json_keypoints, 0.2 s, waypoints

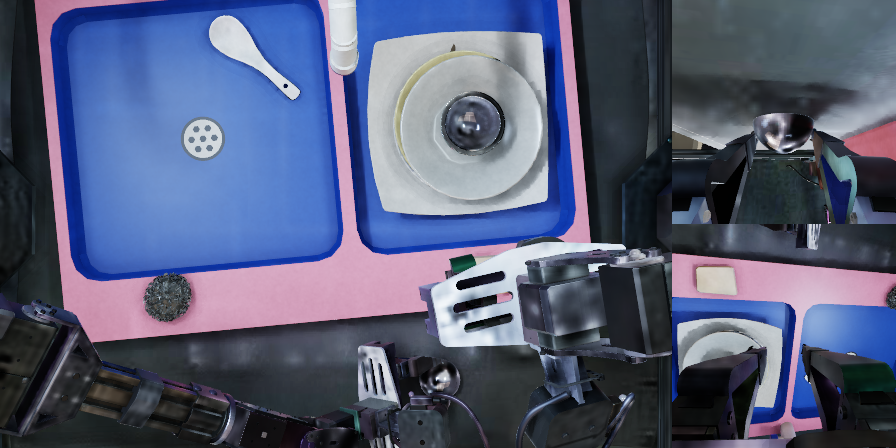R -52 -121 291, -4 20 -98, -17 96 21, 26. L -207 -135 20, 12 -78 -61, 99 14 1, 43. Camera -2 0 859, -1 -1 -100, 0 -100 1
{"right": {"points": [-47.7, -145.5, 408.4, -48.1, -143.0, 286.3, -56.1, -98.7, 295.8]}, "left": {"points": [-220.8, -41.2, 93.5, -175.3, -130.6, 20.4, -237.9, -139.5, 19.7]}}

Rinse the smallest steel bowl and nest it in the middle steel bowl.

{"right": {"points": [-47.7, -146.3, 408.2, -47.8, -143.5, 286.0, -56.0, -98.1, 296.2]}, "left": {"points": [-215.1, -42.2, 117.1, -172.7, -132.0, 44.0, -228.9, -140.7, 44.1]}}
